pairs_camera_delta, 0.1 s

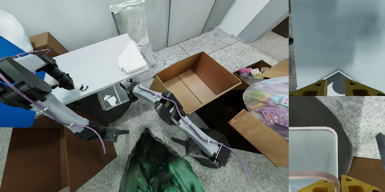R -107 19 710, -18 28 94, 41 89 -18, 2. L -546 -66 614, -9 48 87, -46 -79 39, 13. Camera 559, -6 -39 -92

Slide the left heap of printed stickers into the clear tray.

R: position x=+0 y=+0 z=+0 rotation rx=+0.1 ry=+0.0 rz=+0.0 grip=-2 | L: position x=-6 y=+15 z=+32 rotation rx=+0.6 ry=+0.6 rz=+1.6 grip=-1
